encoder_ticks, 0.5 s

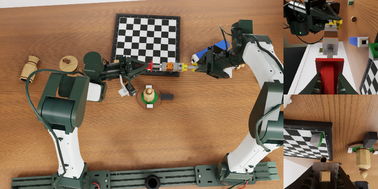R joints -7 108 77 -53 -38 93, 374 -187 112, 16 60 -78, -98 16 -8, 24. L joints -12 124 50 71 72 97, 378 7 133, 12 -99 -2, 7 2 -100, 20. Camera 8 26 895, 33 0 -94, -5 -100 -1
1971,3282,2921,1451,1613,3104,24,1909,3460,2614,2855,2862,3151,20

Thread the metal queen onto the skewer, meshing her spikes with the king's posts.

1868,3306,2946,1368,1611,2969,0,1909,3466,2612,2867,2858,3144,0
